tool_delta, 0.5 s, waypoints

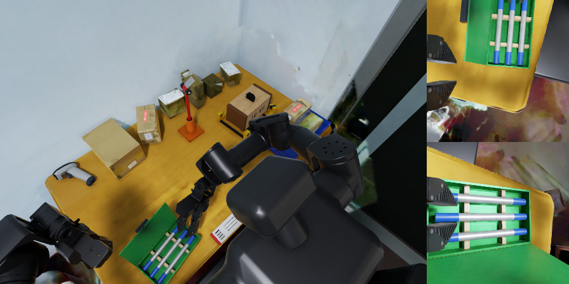R -110 946 227, -32 83 -46, -81 2 59, 26. L -333 782 119, 7 100 -4, -54 0 -84, 27. Camera 1002, 0 83 56, 100 0 0

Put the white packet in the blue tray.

R474470449495495504559 L500500500500500500499
